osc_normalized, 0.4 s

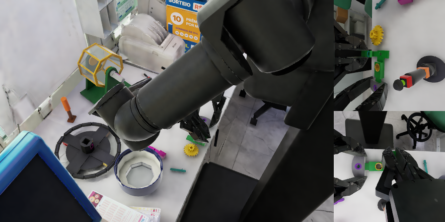R 128 -42 13, 1 34 -94, 100 -2 0, 54. L 95 41 40, -65 1 -76, -1 -100 1, 16. Camera -21 596 847, 27 -58 -77, -90 -43 0

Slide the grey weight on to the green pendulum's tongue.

[0.002, 0.064, 0.000, 0.000, 0.000, 0.000, 0.16, 0.000, 0.000, 0.000, 0.000, 0.000, 0.000, 0.89]
